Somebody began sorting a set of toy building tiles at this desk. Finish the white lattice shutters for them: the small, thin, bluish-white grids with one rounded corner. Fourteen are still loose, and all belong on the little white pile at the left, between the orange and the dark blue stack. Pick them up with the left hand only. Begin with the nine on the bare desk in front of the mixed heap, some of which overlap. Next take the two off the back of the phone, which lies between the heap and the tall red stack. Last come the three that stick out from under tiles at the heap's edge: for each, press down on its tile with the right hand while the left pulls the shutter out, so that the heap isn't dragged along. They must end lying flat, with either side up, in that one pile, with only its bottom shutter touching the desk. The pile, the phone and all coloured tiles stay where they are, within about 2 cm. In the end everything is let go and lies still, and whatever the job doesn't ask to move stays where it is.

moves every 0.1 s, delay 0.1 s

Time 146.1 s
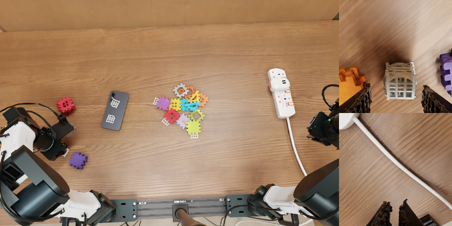C571 R612696295499600499578500437006 L398719289500600501578501437046

L514478512503497503500
L523482518502494501496
L529486524503491501500
L530489525503488501500
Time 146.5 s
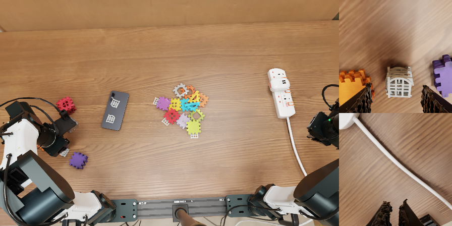C571 R612696295499600499578500437006 L402715293498600503578503438044

L531491524503486501500
L531491524502484500500
L532492523502483500500
L531494523502482500500
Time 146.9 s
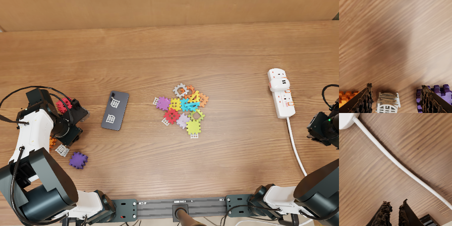C571 R612696295499600499578500437006 L412713301499600505583504445043

L532498522501482499500
L532500522500482498500
L533502521499482498500
L533503521500482498500
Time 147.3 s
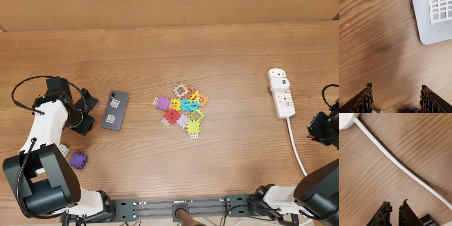C571 R612696295499600499578500437006 L422712309499600506590503456043

L533504521500483498500
L523503513500487499500
L520506513500489499500
L519507513501490500500
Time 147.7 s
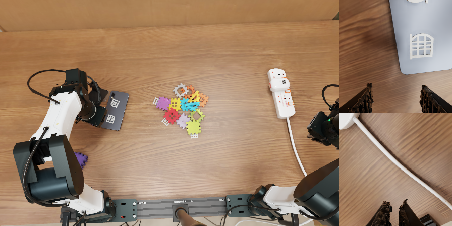C571 R612696295499600499578500437006 L431713315501600505595501468043

L520509514501492500500
L515506510501493500500
L511506508501494500500
L509506508501496500500
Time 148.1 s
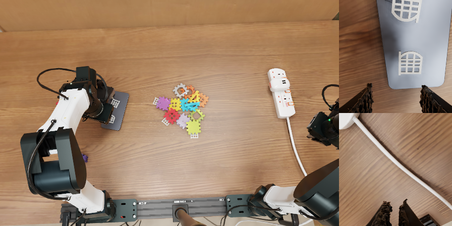C571 R612696295499600499578500437006 L436716318501600505596500474043

L510508508501497501500
L510508507
L509506506
L506507504
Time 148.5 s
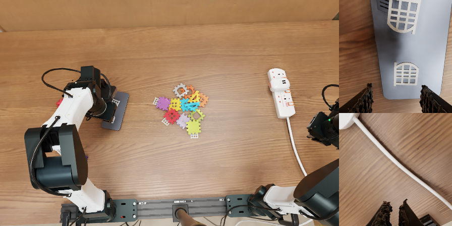C571 R612696295499600499578500437006 L438718320501600505597500476043

L504508503501498501500
L504508502
L504506499
L504506496
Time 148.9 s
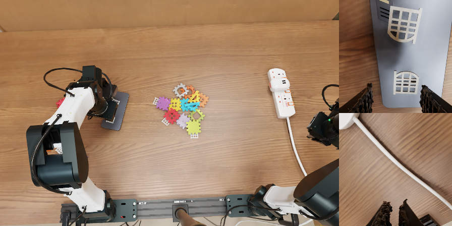C571 R612696295499600499578500437006 L438720321501600507597501477043

L504505496
L504505496
L504505496
L504505496
L503505495
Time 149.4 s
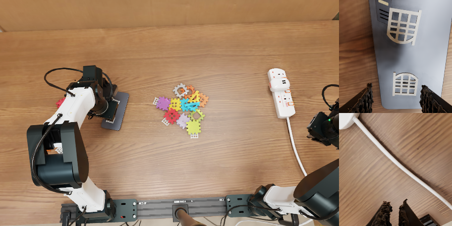C571 R612696295499600499578500437006 L439720322501600508597501477043

L501505495
L499505495
L499503496
L499501498
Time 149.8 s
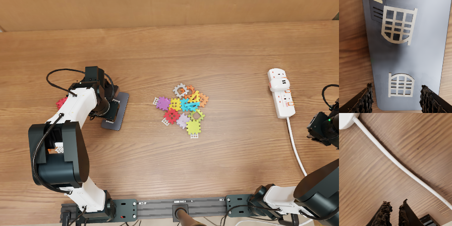C571 R612696295499600499578500437006 L440721321501600506597500478043

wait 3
L501504498498501500500
L501507497498502500500
L502509496497503500500
L502509496497503500500
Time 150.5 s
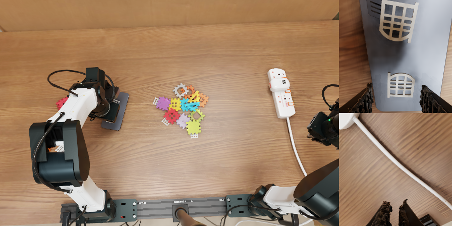C571 R612696295499600499578500437006 L440722320501600505597500478043

L502507498498503500500
L501507497498503500500
L500507497497503500500
L500506498498503500500
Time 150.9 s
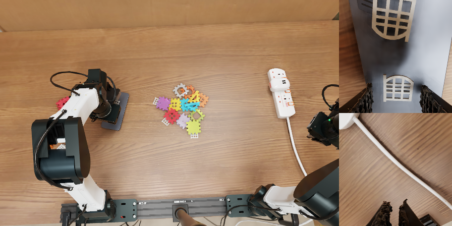C571 R612696295499600499578500437006 L440725319501600502597500477043

L500504499
hold
hold
hold
L500501500500502500480
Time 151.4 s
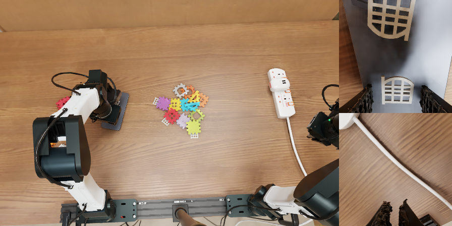C571 R612696295499600499578500437006 L440726319501600501597499476043

L500500500500502500480
L499500499499501500491
hold
hold
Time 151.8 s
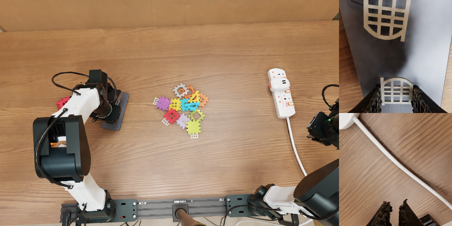C571 R612696295499600499578500437006 L440726319501600501597499475027

hold
L499500500500500500507
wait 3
L500495502501500500505
L500489504504500500500
L500483508506500500500
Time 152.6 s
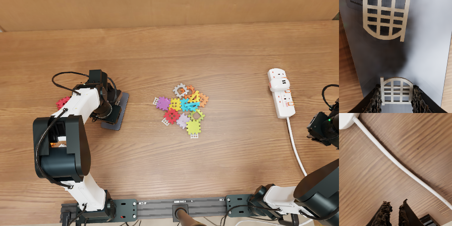C571 R612696295499600499578500437006 L440726319501600501597499474027

L500478510508500500500
L495469507508500500500
L490461503508501500500
L482461497507503500500
